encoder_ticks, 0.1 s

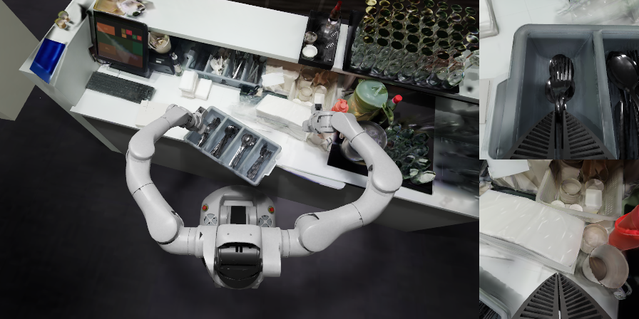R joints 47 -67 -125 -97 134 -46 -38, 608 -349 213, 42 0 -91, -1 -100 -1, 0. L joints -27 38 124 -71 -101 43 -6, 651 199 71, 30 -20 -93, -54 -84 1, 9. Camera -49 8 1393, 37 -1 -93, 2 -100 1
2585,1286,626,950,3572,1521,1617,0,1739,2482,3458,1237,901,2539,1980,9

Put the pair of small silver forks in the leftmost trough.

2585,1286,626,950,3572,1521,1617,0,1739,2482,3458,1237,902,2539,1980,5
